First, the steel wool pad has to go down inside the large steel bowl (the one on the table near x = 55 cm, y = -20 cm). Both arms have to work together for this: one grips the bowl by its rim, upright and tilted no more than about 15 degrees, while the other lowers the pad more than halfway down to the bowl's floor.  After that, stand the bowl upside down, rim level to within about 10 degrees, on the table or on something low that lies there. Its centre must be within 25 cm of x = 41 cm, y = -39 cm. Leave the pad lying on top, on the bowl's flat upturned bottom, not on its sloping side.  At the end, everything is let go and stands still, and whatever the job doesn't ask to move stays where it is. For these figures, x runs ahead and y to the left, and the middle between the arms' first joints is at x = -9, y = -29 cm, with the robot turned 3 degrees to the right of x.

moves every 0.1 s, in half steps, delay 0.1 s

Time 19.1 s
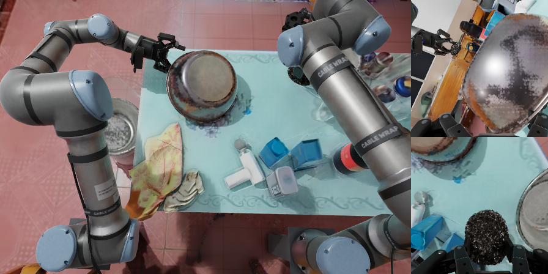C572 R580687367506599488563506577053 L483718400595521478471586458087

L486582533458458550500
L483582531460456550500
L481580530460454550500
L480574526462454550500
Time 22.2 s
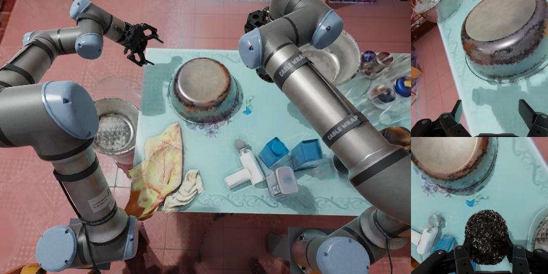C572 R548692373506599488563505577053 L455718410567574500459538417087

R273534535 L455362476
R279546534 L464382478
R284558533 L470398481
R318580527 L479428487
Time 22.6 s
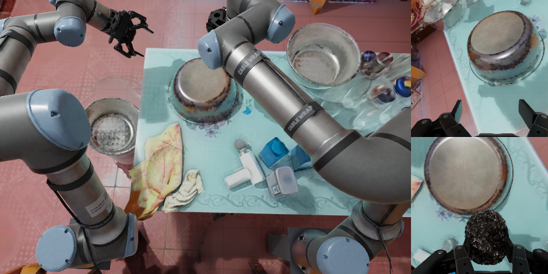C572 R521696378506599488563505577053 L450702407567574500459538417087

R349600521 L486454492
R393606515 L493474495
R426604509 L495486497
R454590506 L498492498
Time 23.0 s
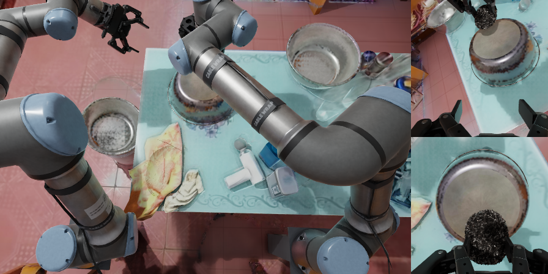C572 R505707380506599488563505577053 L448697406567574500459538417087

R474576503 L498496500
R486556501
R492536499
R496522499
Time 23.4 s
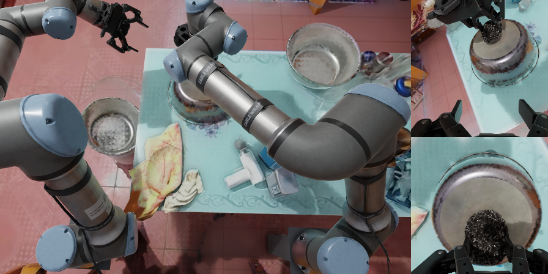C572 R502715381506599488563505577053 L448696406567574500459538417087

R495512497
R497508496
R497506496
R498504498
